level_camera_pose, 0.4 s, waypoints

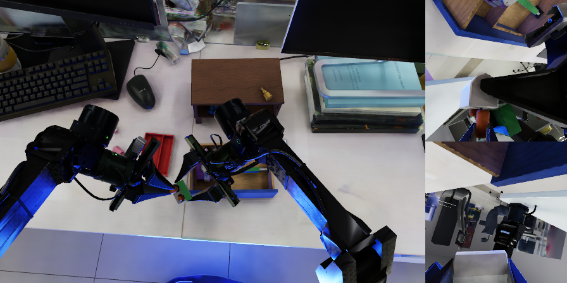R -60 634 147, -75 53 -39, 58 26 -77, 43. L -90 602 140, 79 59 -18, 56 -57 60, 9. Camera 769, 0 93 37, 100 0 0
R485659287425553461558526423043 L478651285579559482556443560009

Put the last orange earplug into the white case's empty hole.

R485659287424553462557526422000 L478652286579559482557443560000
